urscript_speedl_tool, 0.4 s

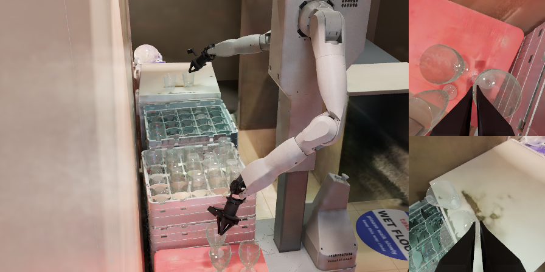R -86 1064 3012, -65 71 29, 47 7 88, 9. L 71 1349 1756, -37 88 -30, -52 6 85, 7. Base. Camera 1381, 0 45 89, 100 0 0

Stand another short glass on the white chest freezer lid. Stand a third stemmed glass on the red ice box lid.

speedl(in_tool([-0.018, 0.002, 0.023, 0.01, 0.00, 0.01]), a=5) # right
rq_move(255) # right
speedl(in_tool([-0.006, 0.002, 0.010, 0.00, 0.00, 0.00]), a=5) # left
rq_move(255) # left
set_base([0.000, 0.000, 0.000])
